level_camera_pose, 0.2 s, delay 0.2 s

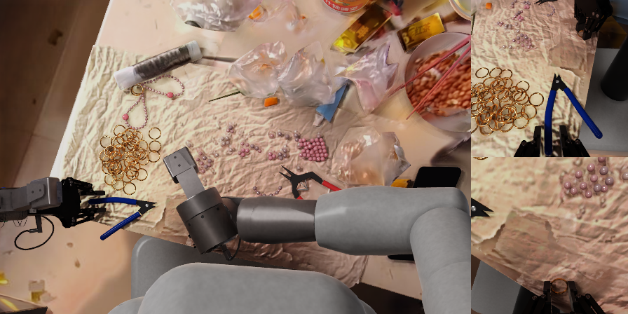R -38 1259 88, 0 100 0, 90 1 43, 22. L -256 1259 145, 81 57 9, 11 0 -99, 24. Camera 1277, 0 98 18, 100 0 0
R490815272500600500590501543022 L436815286581557509511500401024

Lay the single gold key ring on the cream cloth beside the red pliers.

R490810273499600500590501543015 L436815286581558509511500401025
